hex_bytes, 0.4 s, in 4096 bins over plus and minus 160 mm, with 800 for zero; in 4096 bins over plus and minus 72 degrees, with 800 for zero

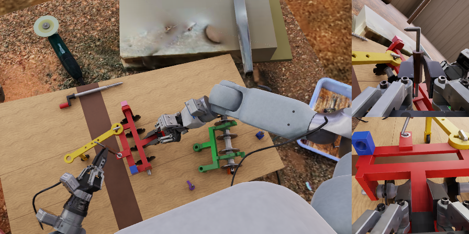R -96 1009 255, -81 50 -31, -35 0 94, 18. L -209 943 212, 38 0 92, 68 -67 -29, 12. Camera 1213, 0 95 32, 100 0 0

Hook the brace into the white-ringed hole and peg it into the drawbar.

800800800800800800FFF7FF7CB8027F97F77A4FFF
